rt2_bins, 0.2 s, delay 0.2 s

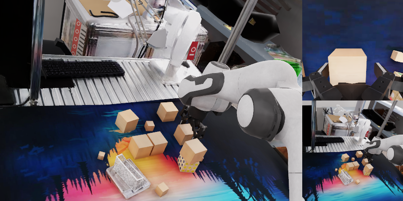R 677 -231 45, -1 0 -100, -100 -2 1, 85. Camera -23 490 822, 67 -48 -57, -38 -88 29

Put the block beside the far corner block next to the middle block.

0 128 128 128 128 128 128 0
